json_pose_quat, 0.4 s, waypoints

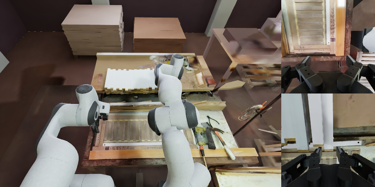R 682 -275 230, 0 0 -100, -1 -100 0, 35. L 328 225 315, -2 0 -100, -100 0 2, 85. Camera -87 0 1126, 63 -3 -78, -3 -100 2
{"right": {"position": [0.682, -0.275, 0.230], "rotation": [0.001, 1.000, -0.006, -0.001], "gripper": 0.035}, "left": {"position": [0.328, 0.225, 0.315], "rotation": [0.006, 0.707, -0.708, -0.008], "gripper": 0.085}}

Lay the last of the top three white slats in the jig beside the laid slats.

{"right": {"position": [0.684, -0.275, 0.224], "rotation": [0.000, 1.000, -0.004, 0.000], "gripper": 0.033}}
